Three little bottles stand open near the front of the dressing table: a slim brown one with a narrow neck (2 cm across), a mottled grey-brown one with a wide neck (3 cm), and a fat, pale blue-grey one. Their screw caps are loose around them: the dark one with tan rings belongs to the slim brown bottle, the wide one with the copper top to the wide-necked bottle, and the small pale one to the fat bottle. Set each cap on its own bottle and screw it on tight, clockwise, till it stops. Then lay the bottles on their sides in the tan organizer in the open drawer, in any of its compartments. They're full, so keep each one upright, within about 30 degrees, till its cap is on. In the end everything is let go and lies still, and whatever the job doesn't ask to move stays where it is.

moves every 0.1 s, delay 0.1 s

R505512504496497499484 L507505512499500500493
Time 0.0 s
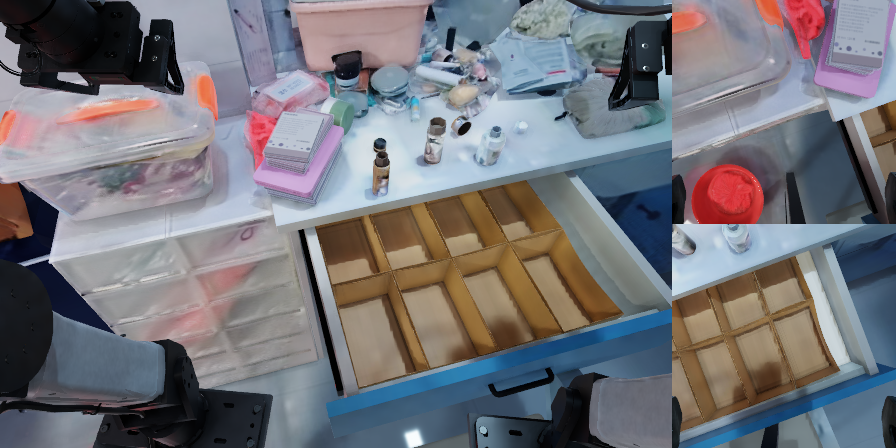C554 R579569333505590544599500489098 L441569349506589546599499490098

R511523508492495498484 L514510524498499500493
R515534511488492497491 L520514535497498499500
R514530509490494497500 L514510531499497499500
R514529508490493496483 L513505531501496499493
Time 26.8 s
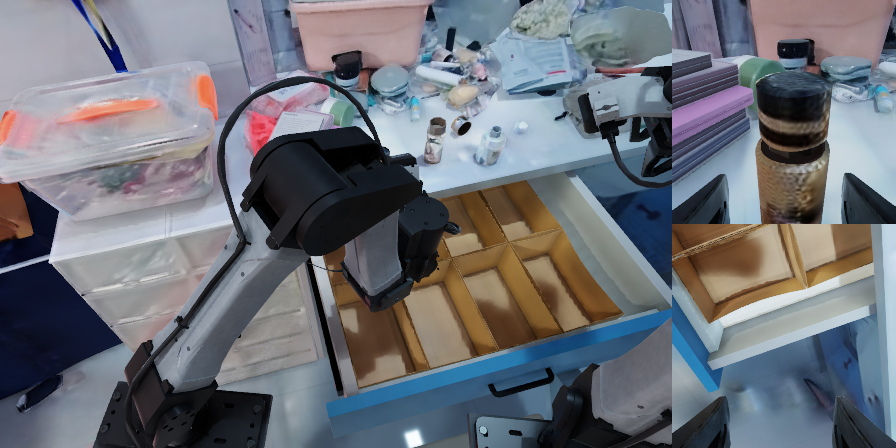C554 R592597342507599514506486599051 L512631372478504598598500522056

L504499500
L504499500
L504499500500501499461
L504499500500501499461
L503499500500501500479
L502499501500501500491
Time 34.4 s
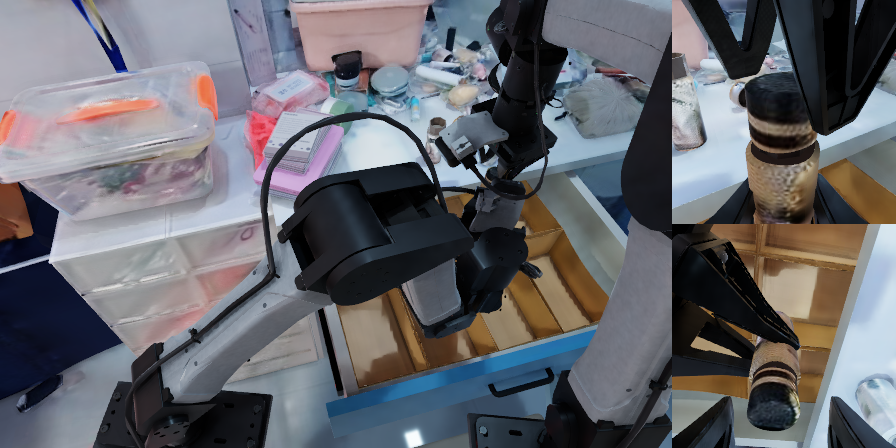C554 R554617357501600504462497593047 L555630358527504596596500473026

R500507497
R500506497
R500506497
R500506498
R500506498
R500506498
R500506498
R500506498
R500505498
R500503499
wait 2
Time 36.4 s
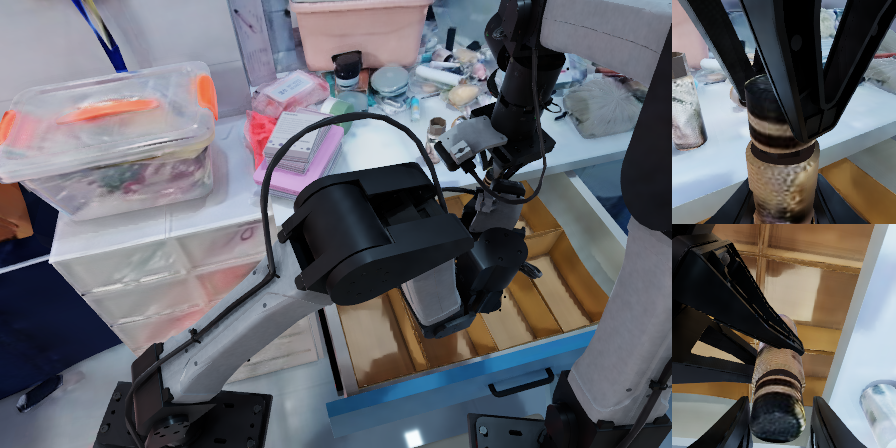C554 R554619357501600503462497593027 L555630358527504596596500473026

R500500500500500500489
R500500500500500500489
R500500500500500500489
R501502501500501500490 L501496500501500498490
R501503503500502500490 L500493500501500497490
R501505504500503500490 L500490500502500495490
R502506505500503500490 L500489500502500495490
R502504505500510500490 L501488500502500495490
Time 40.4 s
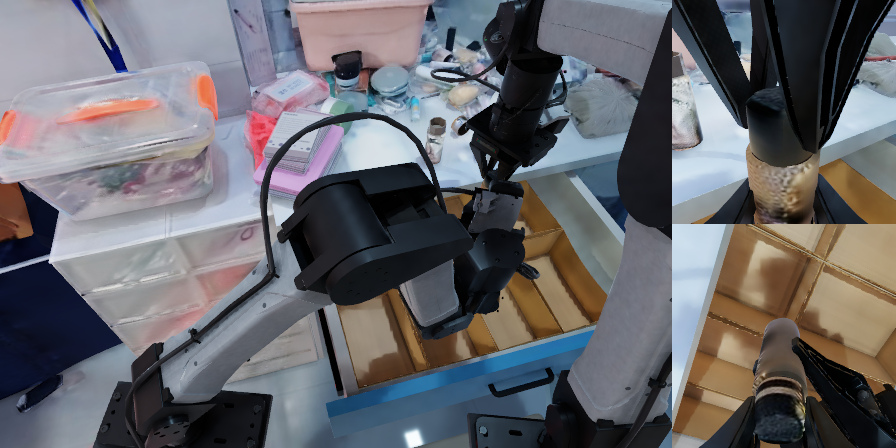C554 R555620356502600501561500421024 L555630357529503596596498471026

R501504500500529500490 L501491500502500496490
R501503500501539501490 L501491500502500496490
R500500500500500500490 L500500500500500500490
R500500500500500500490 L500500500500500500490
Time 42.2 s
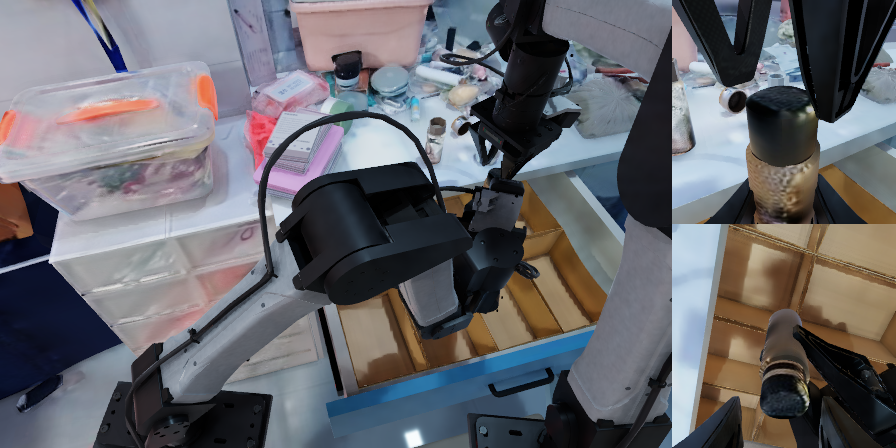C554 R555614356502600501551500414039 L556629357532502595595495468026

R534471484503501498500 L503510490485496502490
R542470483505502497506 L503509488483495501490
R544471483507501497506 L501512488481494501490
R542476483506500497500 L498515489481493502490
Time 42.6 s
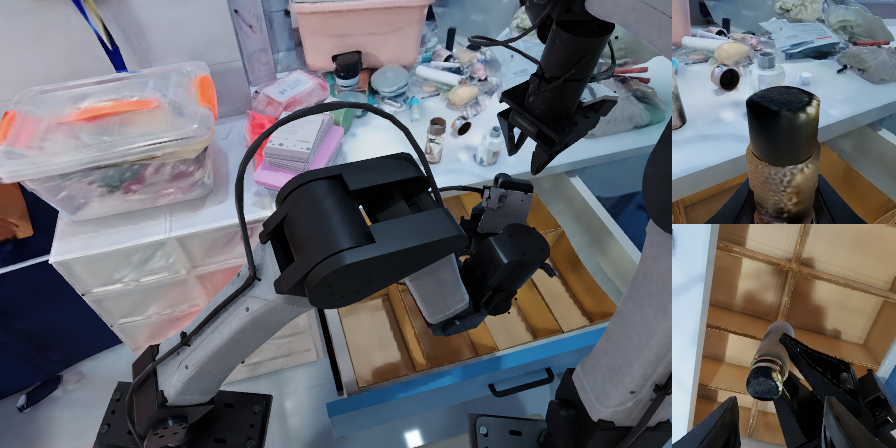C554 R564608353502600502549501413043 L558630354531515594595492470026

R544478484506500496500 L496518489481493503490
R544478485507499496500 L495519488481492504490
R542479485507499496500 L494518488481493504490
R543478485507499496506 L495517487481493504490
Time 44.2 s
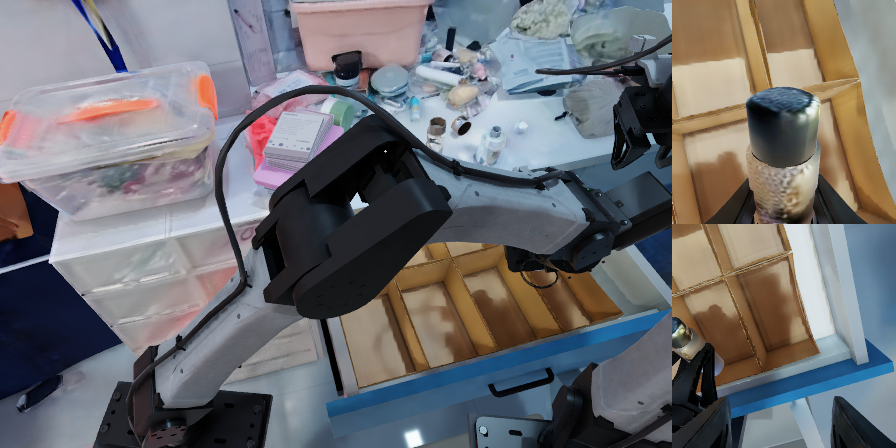C554 R591600342505599510600495502050 L568636336518582554597478501026

R504489501500433489500 L480536477469491513490
R503489501500433489500 L480535477469491513490
R503489501500437489500 L479535477471492513490
R503489501501443490500 L478534477473493513490
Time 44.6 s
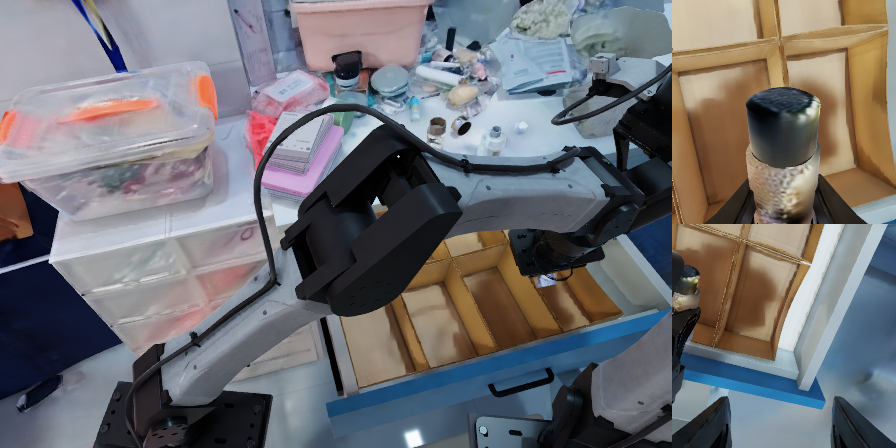C554 R591600342505599510578490562050 L570640331515594531597481511026

R504489501501452491500 L477532478476494513490
R504489501502466493500 L478528483483495512490
R503489498501471494500 L478526487485495511490
R502489497501472494500 L479525490485494511490
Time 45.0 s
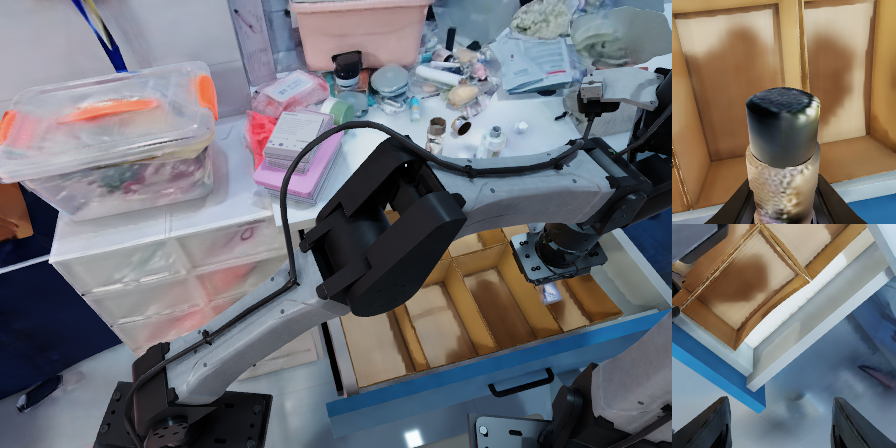C554 R592600343505599512544487589050 L570643325512598513598486517026

R502489497500470494500 L482525491484494511490
R502490496500469494500 L482525492484494510490
R502490495500476495500 L480522495487494510490
R501490493499484497500 L477520498490494511490
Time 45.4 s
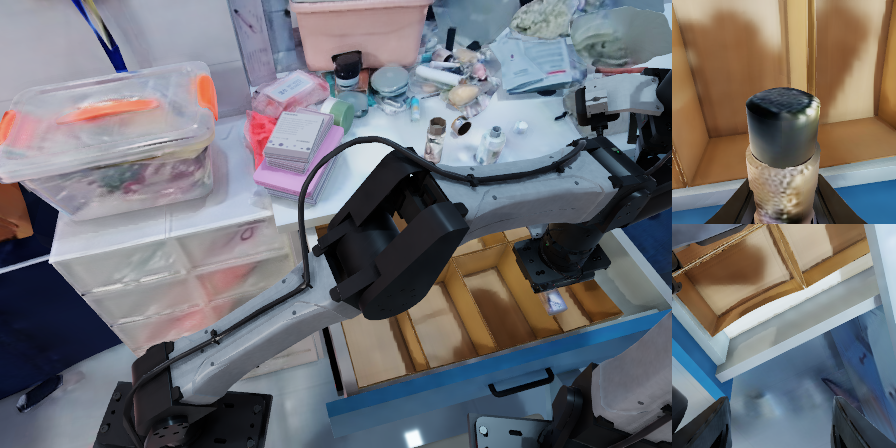C554 R592599345506599514517486597050 L571645321511599502598489519026

R501490491499491497500 L477520502493495510490
R501490490499495497500 L477520505495495510490
R502491489499497498500 L477520506496495510490
R502491489499498498500 L477520507496495510490
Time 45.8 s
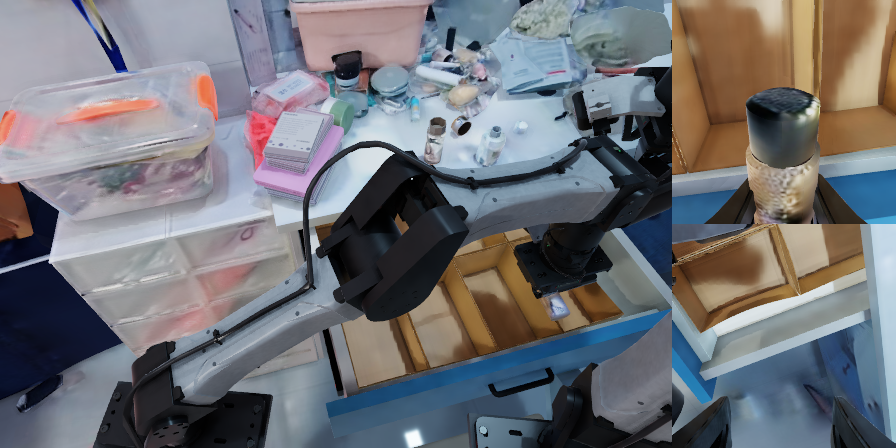C554 R592599346505599515508485598050 L571645320511599498598490520026

R502491489499499498500 L477520507496495510490
R502491489498499498500 L477520507496495510490
R502491489498499497500 L476520507497495510490
R502491489498499498500 L476520507497495510490
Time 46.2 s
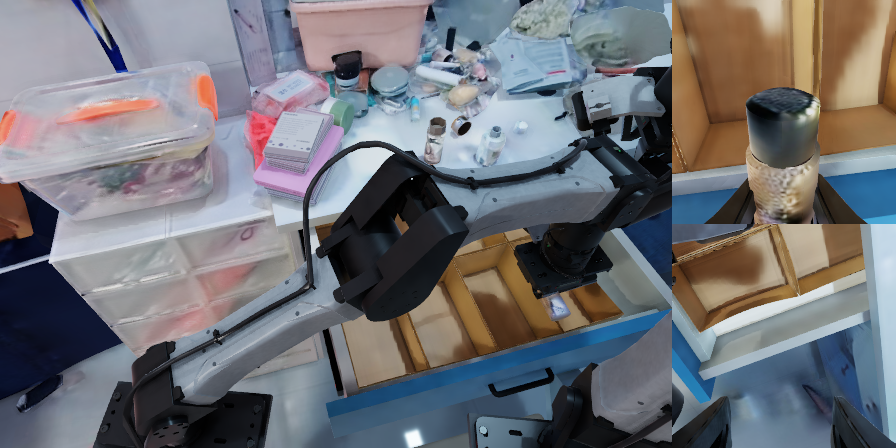C554 R591599346505599515507485599050 L571645320511599498597490520026

R502491488 L478520507497495510490
R503491488 L480517507497496509490
R502491488498500498500 L482516507498496508490
R502491488 L484514507498496507490
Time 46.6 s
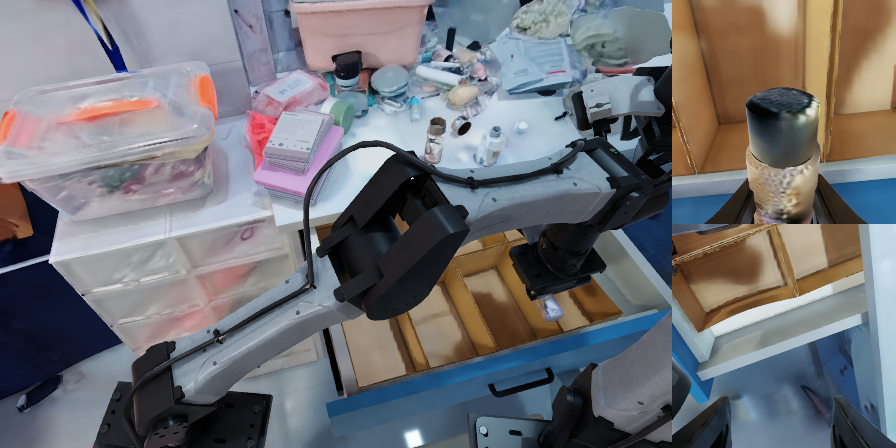C554 R591599346504599516506484599050 L569646320508600497597493521026

R502491488498500498500 L485513507498497507490
R502491487498500498500 L485513507498497507490
R502491488498500498500 L485513507498497506490
R502491487498500498500 L486512506499497506490
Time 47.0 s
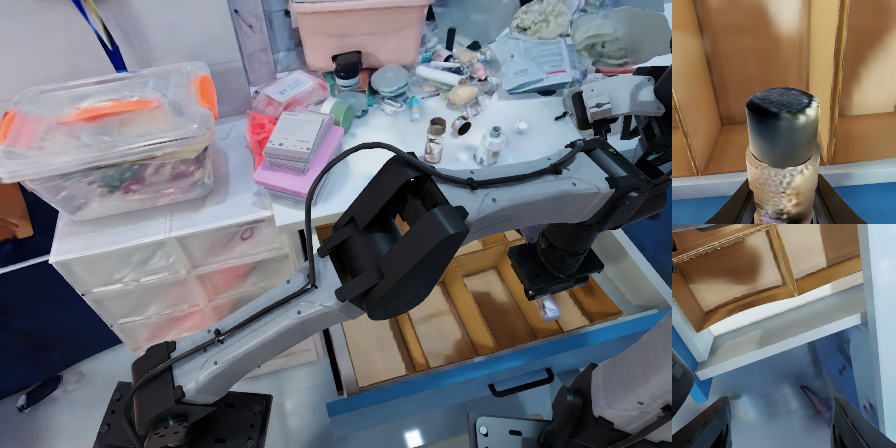C554 R591599346504599516506484598050 L569646320507600496597494521026

R502491487498500498500 L486512506499497506490
R502491487498500498500 L487511506499497506490
R502491487498500498500 L487511506499497506490
R502491487498500498500 L487511506499497506490
R501491487498500498500 L487511506499497506490
R501493488497500498500 L487511507499497505490
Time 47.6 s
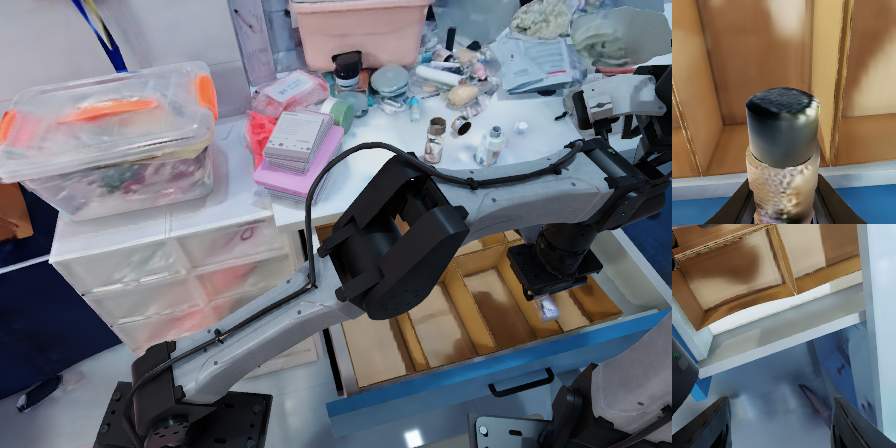C554 R591598346505599516505483598050 L568647320506600496597495522026

R501497490497501499500 L489510506499497505490
R501499492497501500500 L490508506499498504490
R501500493497501500500 L490508506499498504490
R501500493497501500500 L489523508500497504490
R501500493497501500500 L487538510500497504490
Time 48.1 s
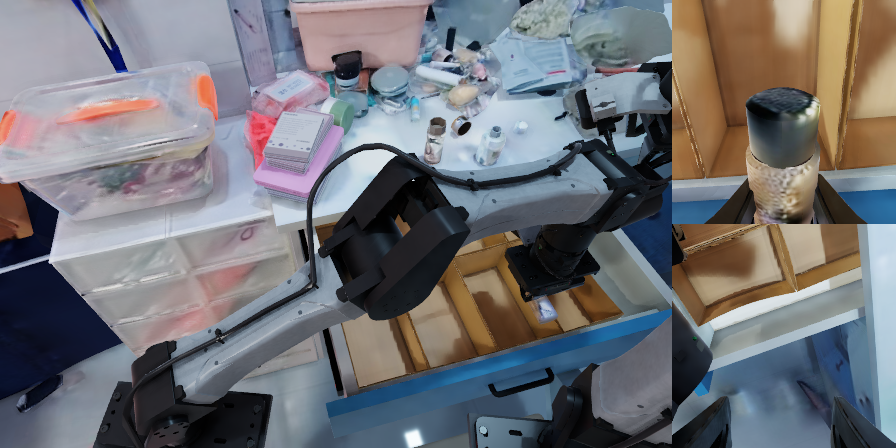C554 R592597345506598517505483598050 L568648320505600496597496522026

R501500493497501500500 L486538509500497505490
R502499499 L489541508500497504490
R503498505 L496543502
R503498508504500499500 L496541495501501503490
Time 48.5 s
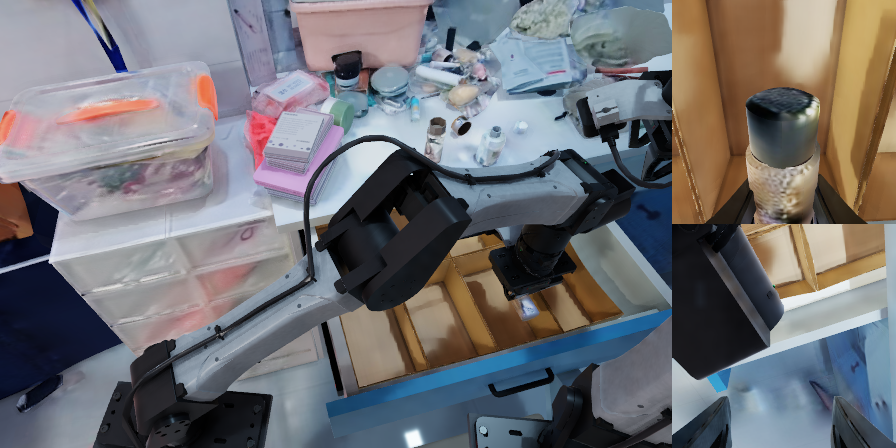C554 R591598341506599510506489599050 L565656325504600496596497526026

R503497509504500499500 L494545493500501504490
R502497509504500499500 L494542493500501504490
R502497509504500500500 L496538494500501504490
R502497509504500500500 L494535493500501504490
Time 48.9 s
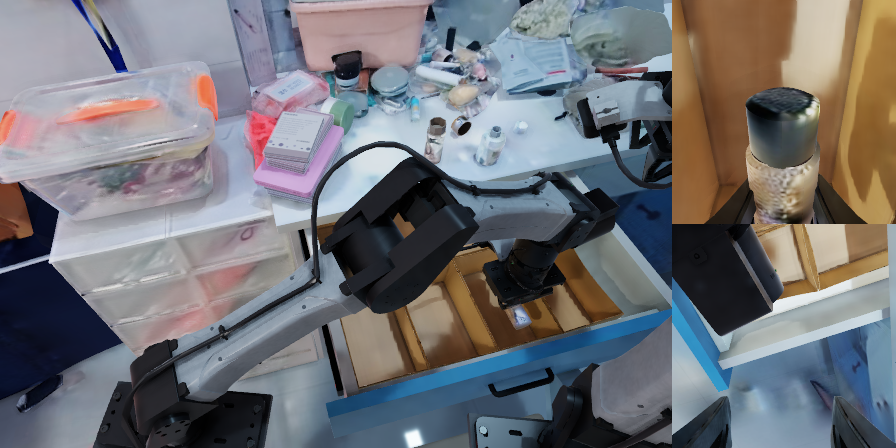C554 R591598340506599510505490599050 L565666325505600496596497526026

R502497510505500499500 L493526493500501504490
R502497511505501499500 L494522493500501504490
R503497511505501499500 L494520493500501504490
R502497511505501499500 L493522492500501504490
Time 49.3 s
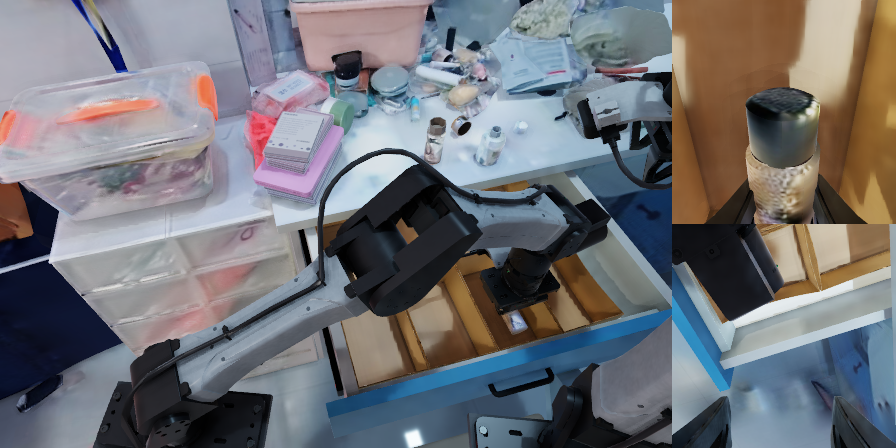C554 R591598340506599509505490599050 L566671325505600496596496526026

R502497511505500499500 L492523492500501505490
R502497511505500499500 L492522492500501505490
R502497511505500499500 L491523492500501505490
R502497511505501500500 L491522492500501505490
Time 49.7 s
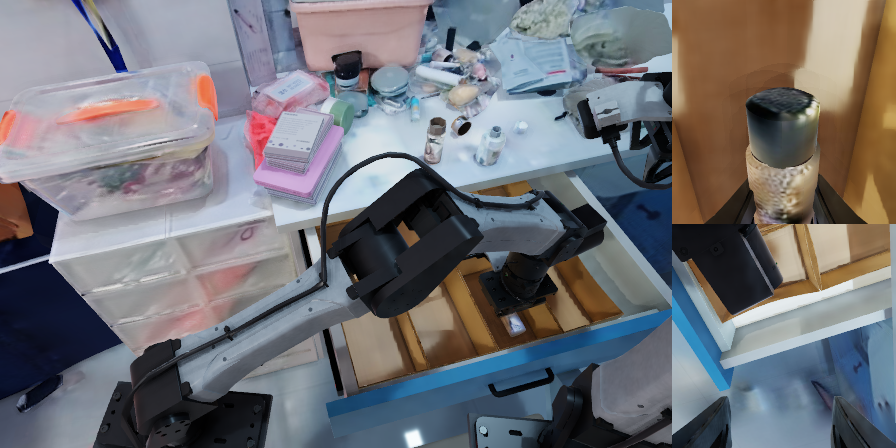C554 R591598340506599509505490599050 L566674325505600496596496526026

R502497511505501500500 L492518492500501504490
R502497511505501499500 L491515492500501505490
R502497511505500499500 L490515491499501505490
R502497511505500499500 L490514491499501506490
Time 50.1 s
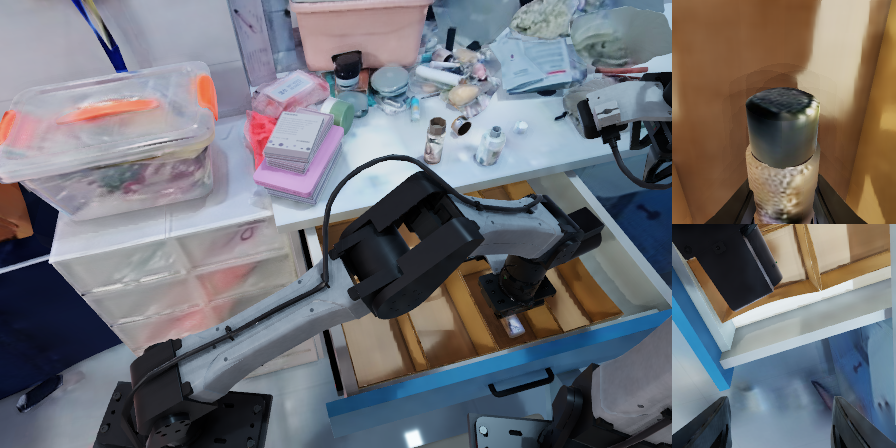C554 R591598340506599509505490599050 L566676325506600497596495526026

R502497511505500499500 L490514491499501506490
R502497510505501500500 L490514491499501506490
R502497510505501500500 L491512491499501505490
R502497510505501500500 L492510492500501505490
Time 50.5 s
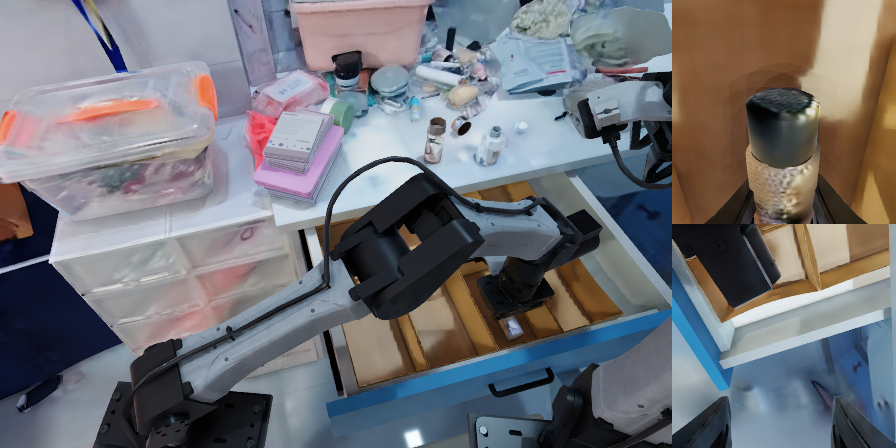C554 R592598340506599509505490599050 L566677325505600496596496526026

R502497510505500500500 L492508492500501504490
R502497510505500500500 L493507493500501504490
R502497509504500500500 L493507493500501504490
R501498509504500500500 L493507492500501504490
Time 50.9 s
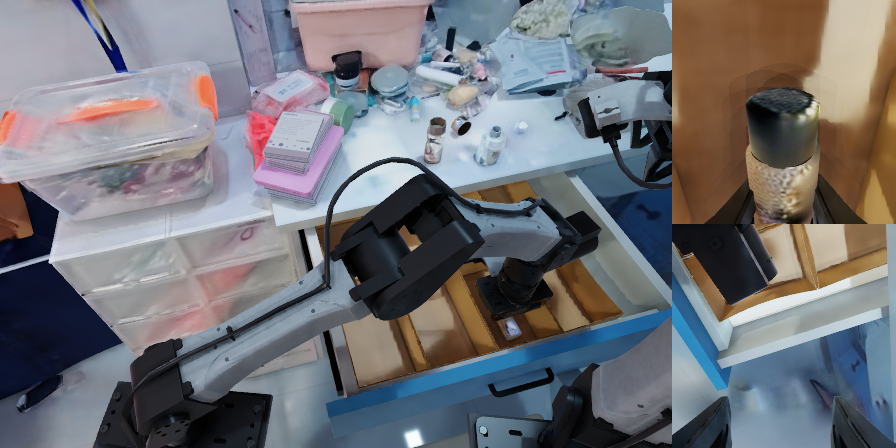C554 R592598341507599510505489599050 L565678325504600496596497526026

R501498508504500500500 L493507492500501504490
R501498508504500500500 L493507492499501504490
R500498508503500500500 L493507492499501504490
R500498507503500500500 L493507492499501504490
R500498507503500500500 L493507492499501504490
R500498507503500500500 L493507492499501504490
R500498507503500500500 L494506493500501503490
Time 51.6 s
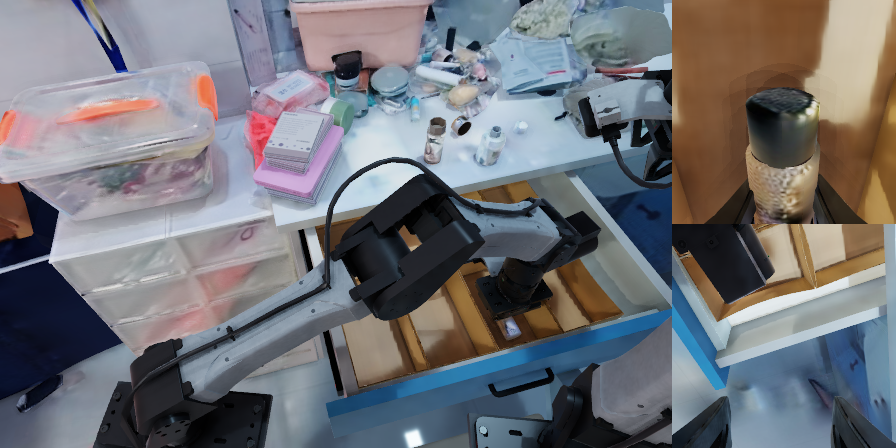C554 R592597341507599511505489599050 L565678325504600496596497526026

R500498507503500500500 L495505495
R500498507 L496503496
R500498505 L499502497
R499499504 L500501497
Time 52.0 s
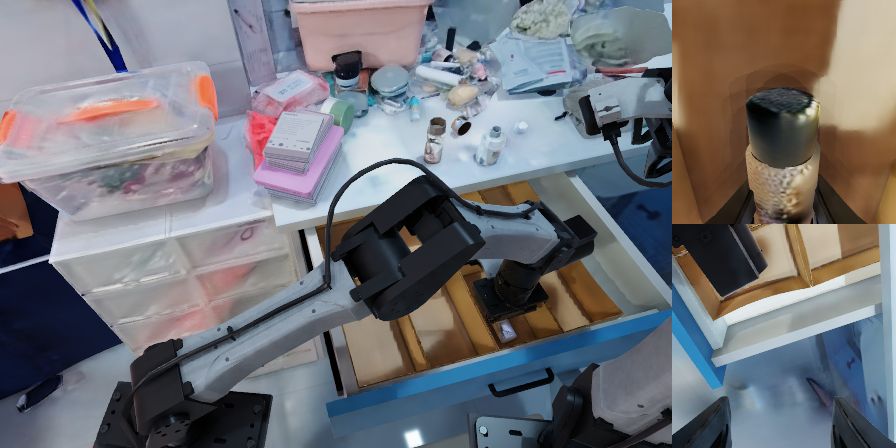C554 R592597342507599512505487599050 L563679324502600496597500526026

R499500503 L501500498
R498500502 L501500497
R498507516502506505500 L501500498500500500514
R497514529503511509500 L501500498500500500514
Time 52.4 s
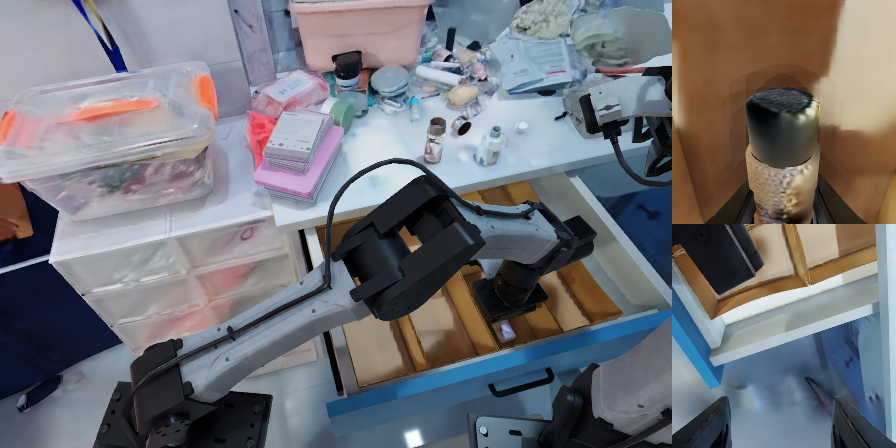C554 R592597342508599513506487599050 L563679324501600496597500526027

R498515529503511509500 L501500497500500500511
R497521529502512510500 L501485497
R496520526502513511500 L501470498
R496518530503514511500 L501456498
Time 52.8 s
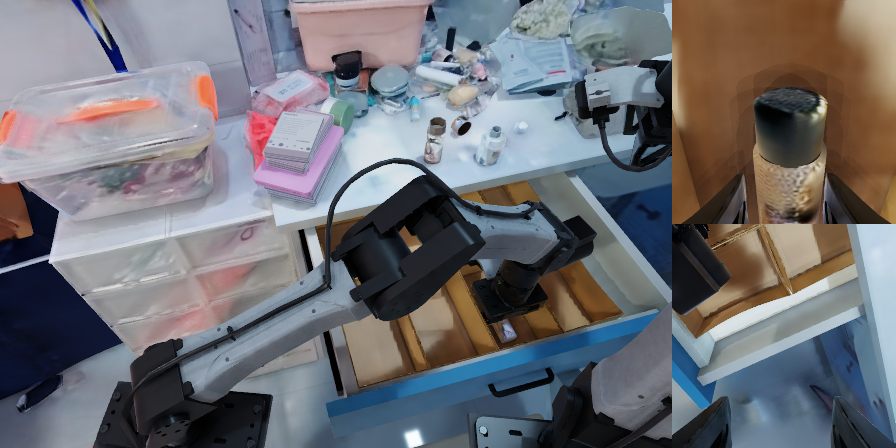C554 R593600349503599516516484597050 L562679324500600496596501526039

R496516525502511509500 L504454499
R495517525502511510500 L508441502502500497500
R495518526502512510500 L510434503502500496500
R495519531502513511500 L509429503502500496500
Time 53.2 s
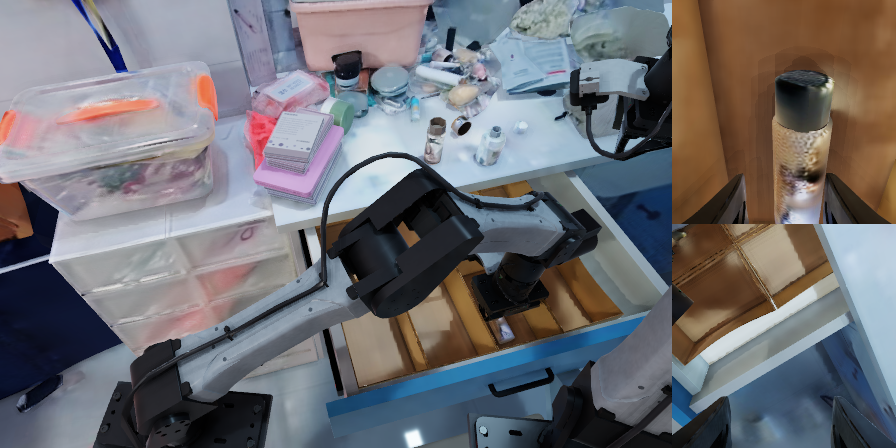C554 R593603356498598518528483594050 L561673324497600494596504526039

R495518526501510510500 L506440502502500496500
R494519526501510510500 L498443507502497497500
R493519527502511511500 L490445512502494498500
R493520531502513512500 L486444517502492498500
